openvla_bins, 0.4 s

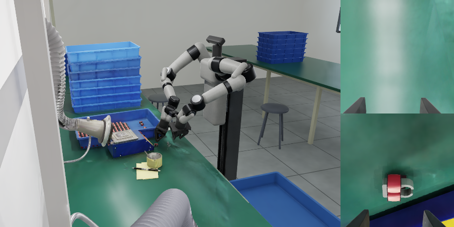R -73 151 1828, -34 86 38, -21 33 -92, 34. L 36 127 1628, -17 72 67, 92 -13 37, 34. Camera 818, 0 -94 -34

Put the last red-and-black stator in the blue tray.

123 144 135 128 128 128 100 128 128 128 128 128 128 102
